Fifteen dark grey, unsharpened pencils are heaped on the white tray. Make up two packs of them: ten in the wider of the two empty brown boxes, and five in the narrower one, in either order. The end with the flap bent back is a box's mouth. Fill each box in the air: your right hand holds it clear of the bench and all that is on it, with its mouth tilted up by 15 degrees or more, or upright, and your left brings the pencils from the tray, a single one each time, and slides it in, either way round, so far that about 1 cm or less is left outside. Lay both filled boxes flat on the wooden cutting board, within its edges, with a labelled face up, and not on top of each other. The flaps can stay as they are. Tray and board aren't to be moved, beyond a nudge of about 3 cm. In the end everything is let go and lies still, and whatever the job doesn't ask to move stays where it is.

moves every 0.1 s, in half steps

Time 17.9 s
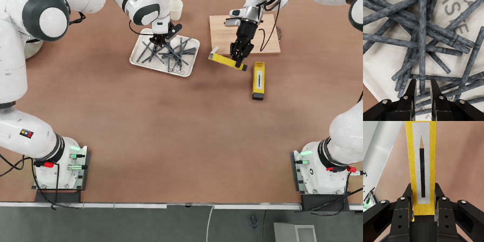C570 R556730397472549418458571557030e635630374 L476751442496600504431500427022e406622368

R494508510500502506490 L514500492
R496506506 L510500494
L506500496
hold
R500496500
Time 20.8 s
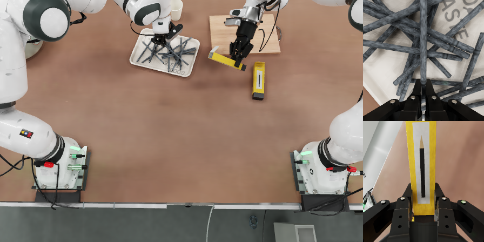C570 R555731398470549418457570557030e635631375 L477751441497600502431500428007e406622368

L500500500500500500493
L500500500500500500493
L500500498500500500493
L500494498
L500488498
L502468494504498502493
L502450490506494504493
L502426476512488510493
L497408462518482516493
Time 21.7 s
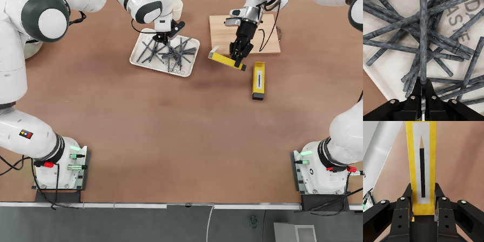C570 R555731398470549418457570557030e635631375 L480746441497600505433502426007e407620365

L493400444526476524493
L487400434532472530493
L481402432538470531493
L479406434542470531493
L477406436544472529493
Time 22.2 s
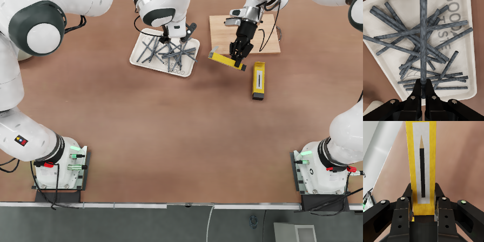C570 R555731398470549418457570557030e635631375 L484729429480596520446507416007e412609351

L477408440544474529493
L479400438544474525493
L483394438546474521493
L487384432546472517493
L489376428546472513493
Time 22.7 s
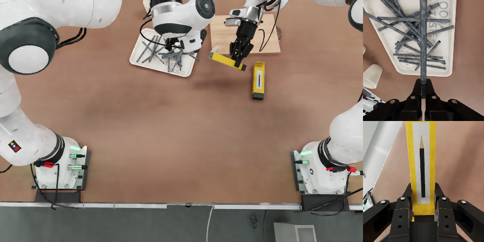C570 R555731398470549418457570557030e635631375 L485711414462585536460520410007e415603337

L495374430544472509493
L501376434544474507493
L509396452538480505493
L520416466534484504493
L520446490526488504493
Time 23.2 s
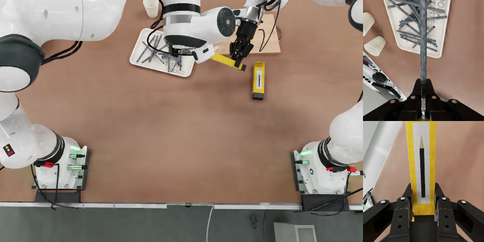C570 R555731398470549418457570557030e635631375 L489692399454577544472535411007e415599328

L518468506520492502493
L514484518516496502493
L510494522514498504493
L506496522512498504493
L504496522512498504493
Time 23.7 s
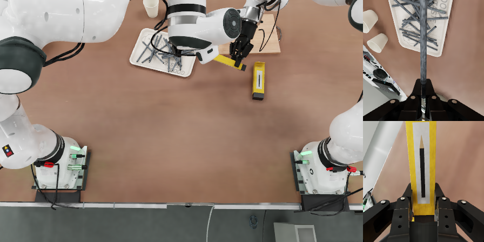C570 R555731398470549418457570557030e635631375 L490690398453576545474537411007e416599327

L502494520512498504493
L502492520512498504493
L502492518514498504493
L502496516510500502493
L502498510506500502493
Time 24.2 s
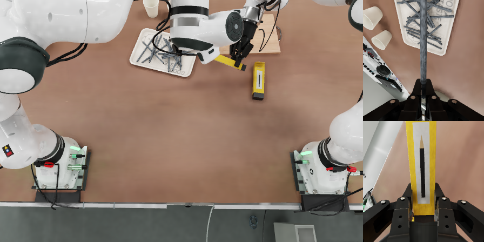C570 R555731398470549418457570557030e635631375 L491689400452573548474541413007e417600327

L500500506
L498498506
L498498504
hold
hold
